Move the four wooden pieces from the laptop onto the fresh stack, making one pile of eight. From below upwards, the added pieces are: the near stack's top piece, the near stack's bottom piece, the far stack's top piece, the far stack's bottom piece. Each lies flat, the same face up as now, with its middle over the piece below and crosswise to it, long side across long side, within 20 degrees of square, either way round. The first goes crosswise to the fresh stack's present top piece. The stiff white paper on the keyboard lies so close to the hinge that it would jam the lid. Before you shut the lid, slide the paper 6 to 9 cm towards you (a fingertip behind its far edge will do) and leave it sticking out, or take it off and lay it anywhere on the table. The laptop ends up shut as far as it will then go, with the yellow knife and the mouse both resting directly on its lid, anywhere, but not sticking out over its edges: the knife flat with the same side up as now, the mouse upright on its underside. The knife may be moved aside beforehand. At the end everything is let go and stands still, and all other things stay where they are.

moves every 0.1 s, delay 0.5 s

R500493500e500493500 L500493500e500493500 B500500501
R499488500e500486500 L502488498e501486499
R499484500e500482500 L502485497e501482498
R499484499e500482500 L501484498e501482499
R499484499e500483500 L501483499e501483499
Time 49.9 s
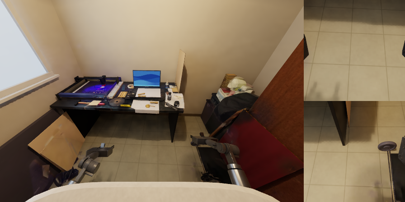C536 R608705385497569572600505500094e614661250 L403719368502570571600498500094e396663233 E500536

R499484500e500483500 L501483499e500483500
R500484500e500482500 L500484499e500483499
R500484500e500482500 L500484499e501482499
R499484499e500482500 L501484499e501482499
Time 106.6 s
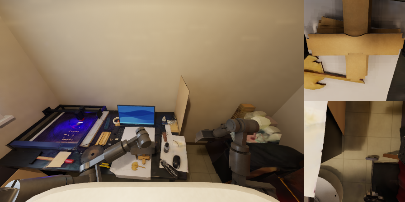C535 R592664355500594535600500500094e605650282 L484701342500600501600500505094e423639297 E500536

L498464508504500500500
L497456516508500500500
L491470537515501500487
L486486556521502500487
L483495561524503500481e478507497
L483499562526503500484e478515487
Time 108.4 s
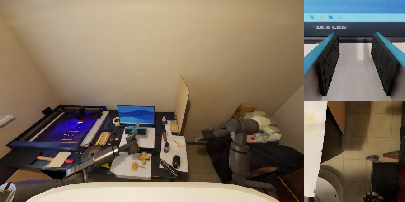C535 R592664355500594535600500500094e605650282 L468687408504561579600500496030e406644294 E500536

hold
hold
hold
L500500501
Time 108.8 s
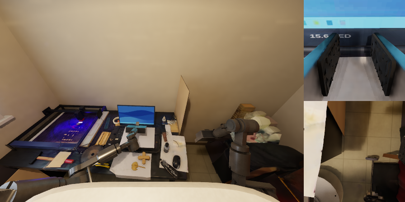C535 R592664355500594535600500500094e605650282 L468692415504561579600500495030e410643295 E500536

L500501502
L501501502
L500502502
L500502502
L500502501
L500502501
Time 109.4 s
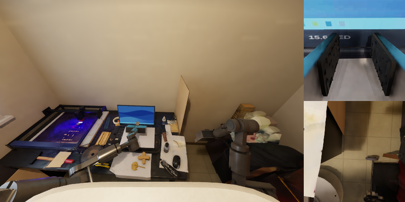C535 R592664355500594535600500500094e605650282 L468692415504561579600500495030e410643295 E500536

L500502502
L500502502
L500502501
L500503501
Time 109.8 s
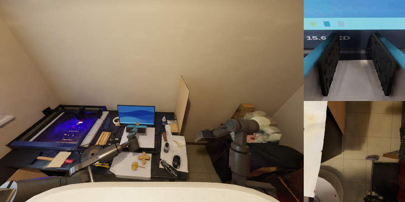C535 R592664355500594535600500500094e605650282 L468693416504561579600500495030e410642296 E500536

hold
L500501500
L500502500
L500503500
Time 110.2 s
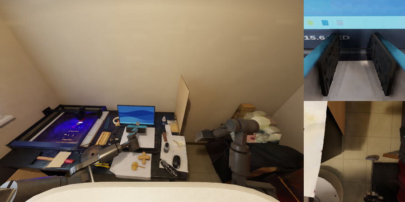C535 R592664355500594535600500500094e605650282 L468694417504561579600500495030e411642296 E500536

L500503500
L500503500
L500500500
L500500500
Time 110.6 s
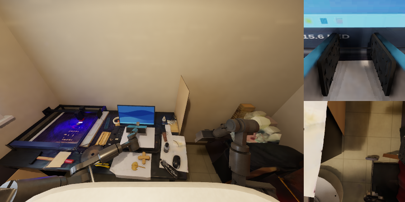C535 R592664355500594535600500500094e605650282 L468695417504561579600500495029e411642296 E500536

hold
hold
L500500500497499500500
L500500499495499501500
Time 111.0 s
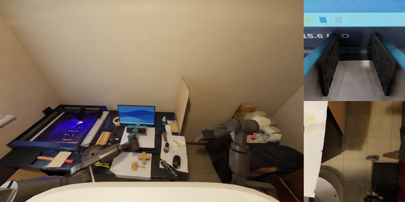C535 R592664355500594535600500500094e605650282 L469695417504560580600500495029e412642296 E500536

L500501499492500501500
L500501499489500500500
L500500498487500500500
L500500498487500501500
L500500497488499501500
L500500496490500500500
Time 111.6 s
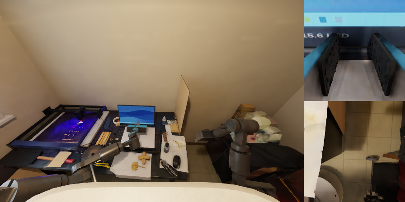C535 R592664355500594535600500500094e605650282 L469695417503564576600500496029e413640299 E500536

L500500495491500500500e499484516
L500500494492500500500e499483516
L499500494492500500500
L499500493492500501500
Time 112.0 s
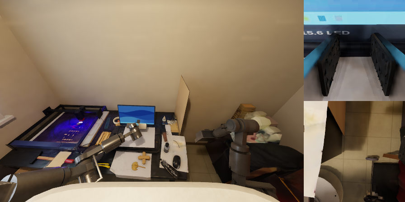C535 R592664355500594535600500500094e605650282 L468696416503577563600500496029e415633306 E500536

L500500492493500501500
L500500491494500500500
L499500490494500500500
L499501489494500501500e497491508
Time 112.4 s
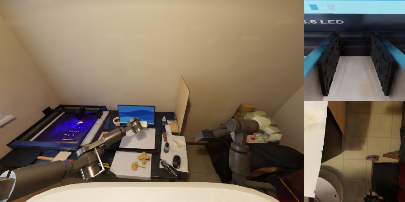C535 R592664355500594535600500500094e605650282 L469696414503585552600499495029e417627311 E500536

L500501489494500501500e497490509
L499500489494500500500
L499500489494500500500
L499500489494500500500
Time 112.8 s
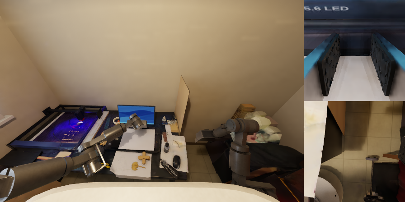C535 R592664355500594535600500500094e605650282 L468696410502590543600500496029e418623314 E500536

L500500489495500500500
L499501489495500501500
L499500490496500500500
L500500490496500500500
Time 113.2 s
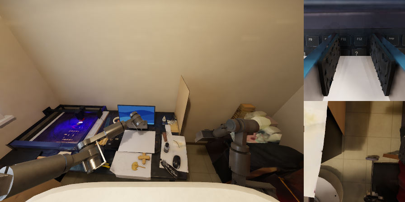C535 R592664355500594535600500500094e605650282 L469696405502594535600499495029e418620317 E500536

L500501494e497494504
L500500498e496495504
hold
hold
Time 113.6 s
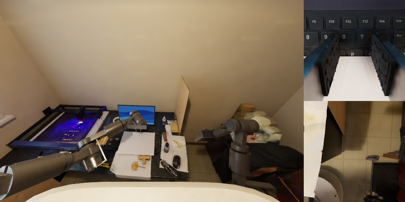C535 R592664355500594535600500500094e605650282 L468697401501596527600500496029e419618318 E500536

hold
hold
L499489500501500500500
L500479500503500500500
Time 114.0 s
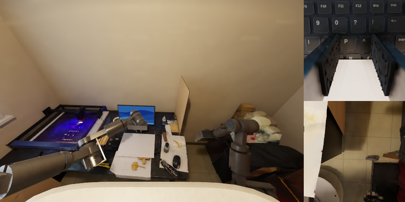C535 R592664355500594535600500500094e605650282 L469697398502597524600500495029e418617318 E500536

L498465504507500500500
L495453507510500499500
L487450514513500499500
L482449521515500500500
L480448524516500500500e481504498
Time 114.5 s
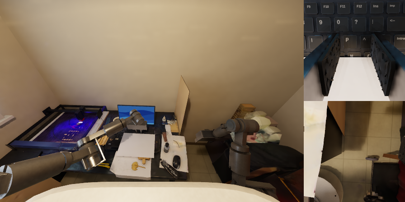C535 R592664355500594535600500500094e605650282 L469694398502597525600499495029e416618318 E500536

L479449525516500499500e483506496
L479449526514500499500
L478450525513500499500
L479450528509500500500
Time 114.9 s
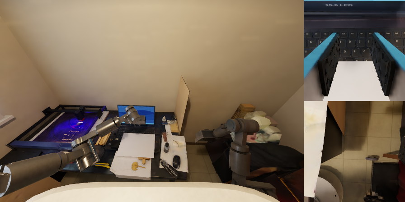C535 R592664355500594535600500500094e605650282 L466674402503591541600499495029e408619318 E500536

L481451530505500500500e497475515
L489460541e507469518
L495472549
L500490545
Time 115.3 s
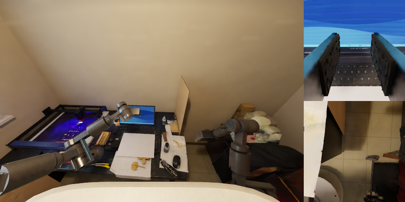C535 R592664355500594535600500500094e605650282 L457652413504580560600499495029e400618319 E500536

L503509539
L503522523
L501527510
L501522505
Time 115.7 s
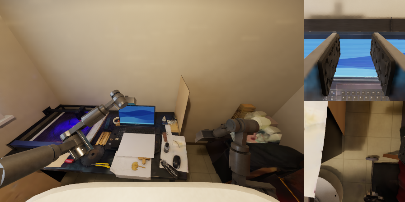C535 R592664355500594535600500500094e605650282 L448635429503575566600500496029e398609324 E500536

L501517503
L501509501
L500502500
hold
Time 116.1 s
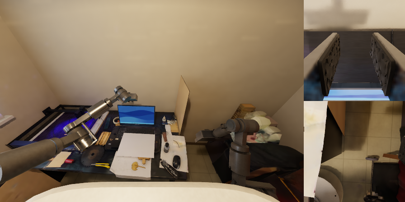C535 R592664355500594535600500500094e605650282 L449639443503575566600499496029e403601328 E500536

hold
L500499491
L499498482
L498498479
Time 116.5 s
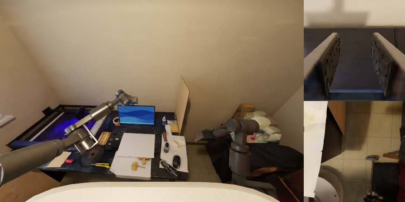C535 R592664355500594535600500500094e605650282 L449645444503575566600499496029e404603327 E500536

L498498478
L497498471
L497499463
L497504454
L497507449
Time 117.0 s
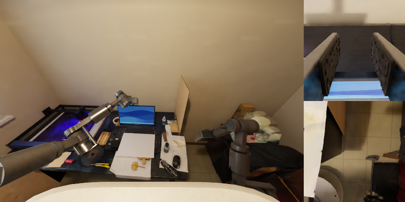C535 R592664355500594535600500500094e605650282 L450644439504575567600499495029e402607326 E500536

L497513448
L497518449
L497525451e497535469
L497528453e500537464
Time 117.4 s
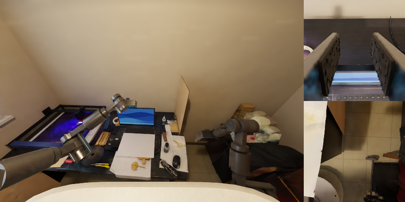C535 R592664355500594535600500500094e605650282 L449642426504574567600499495029e397615321 E500536

L498532457496500500500
L498534461493500500500
L498536466488500501500
L499538470485500501500e513511488
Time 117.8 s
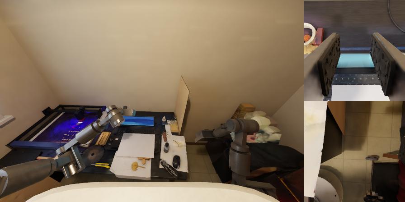C535 R592664355500594535600500500094e605650282 L448647404504574567600499495029e391628311 E500536

L499536477486500501500e514509489
L500536481487500501500
L500532486489500500500
L500529490490500500500
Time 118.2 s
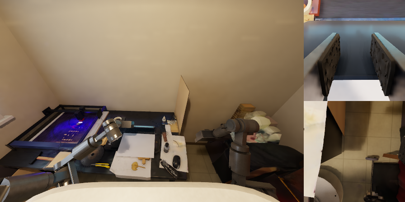C535 R592664355500594535600500500094e605650282 L447661386504579561600499495029e391639299 E500536

L500524493493500500500
L500520495496500500500
L500516497
L500512498
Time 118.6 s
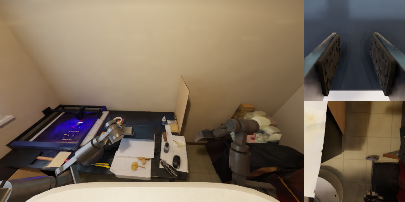C535 R592664355500594535600500500094e605650282 L446677377502590544600500496029e394642296 E500536

L500506499
hold
hold
hold
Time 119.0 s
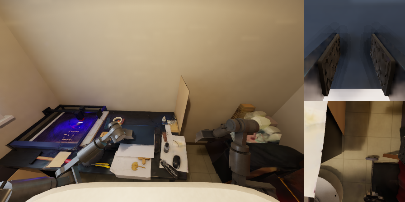C535 R592664355500594535600500500094e605650282 L446688374502594535600500496029e395643294 E500536

L500501500
L500503500
L500503500
hold
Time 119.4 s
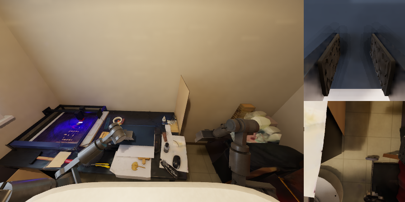C535 R592664355500594535600500500094e605650282 L446690373502594535600500496029e395644293 E500536

L500501500
L500502500
L500503500
L500502500
L500502500
L500503500
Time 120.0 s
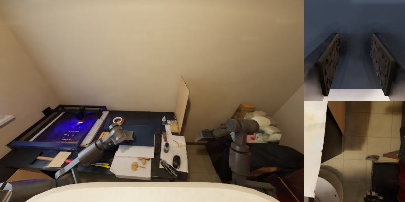C535 R592664355500594535600500500094e605650282 L446691373502594535600500496029e395644293 E500536

L500503500
hold
L500502500
L500503500
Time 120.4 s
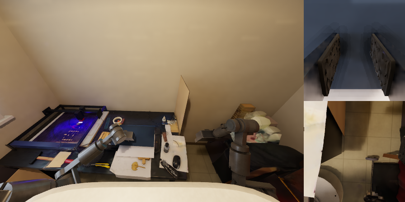C535 R592664355500594535600500500094e605650282 L446692373502594535600499496029e395644293 E500536

L500503500
L500500500
L500500500
hold
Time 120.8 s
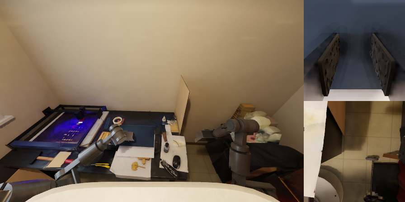C535 R592664355500594535600500500094e605650282 L446693373502594535600499496029e395645292 E500536

L500499500
L500499499
hold
L500488500
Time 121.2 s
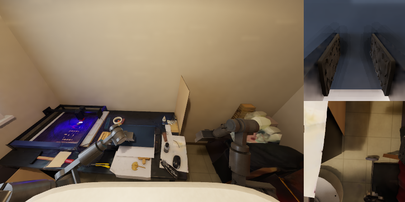C535 R592664355500594535600500500094e605650282 L447693373502594535600499496029e395645292 E500536

L500477500
L486475487499493499500
L473477474497485498500
L468490468495475496505
L465501466493467494505
L466504467492465494506
L470503470493465494505
L472504471493465494505e523510480
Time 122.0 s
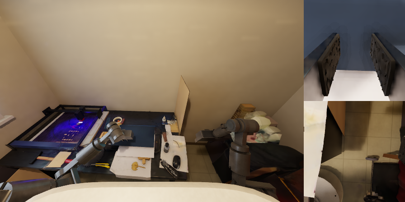C535 R592664355500594535600500500094e605650282 L443685369501594533600498503029e395645292 E500536

L472504471492465494500e523507482
L472503470492465494506
L471503469493465494505
L473503472494471495505
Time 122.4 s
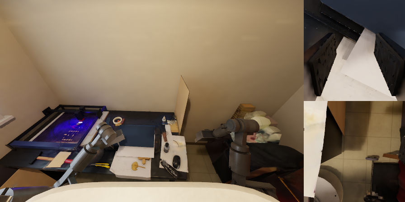C535 R592664355500594535600500500094e605650282 L427684355495597522586493551037e398650283 E500536

L474503474495477496500
L480502480497484497500
L485502485498490499500
L493501492499495499500
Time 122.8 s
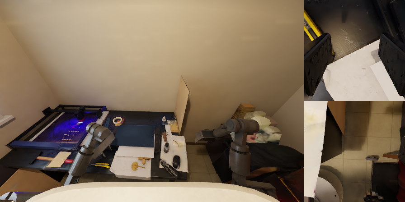C535 R592664355500594535600500500094e605650282 L415686342496600508546495589046e406653276 E500536

L498500498
hold
hold
hold
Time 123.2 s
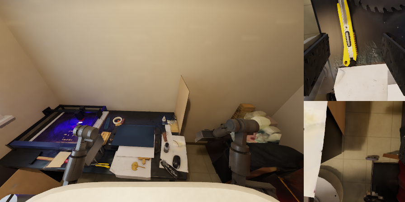C535 R592664355500594535600500500094e605650282 L405687332500600501516499599050e408655271 E500536

L506506498500499501495
L513511496500499500495
L513520496499499500492
L510528496499498500493
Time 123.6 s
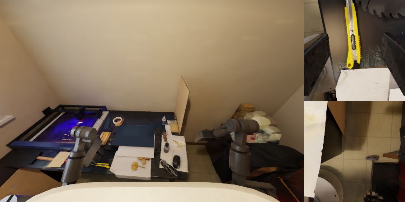C535 R592664355500594535600500500094e605650282 L403687331500600501513499599050e408655270 E500536

L505528497
L501525499e489505486
L500518500e487503490
L499514499
L500509499
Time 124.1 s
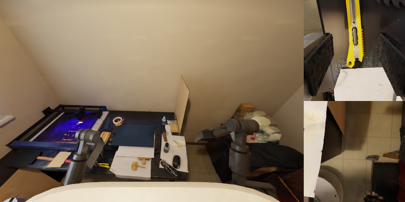C535 R592664355500594535600500500094e605650282 L408694329500600500511500599041e410657266 E500536

L500505500
L500503500
Le494500499
Le494500499
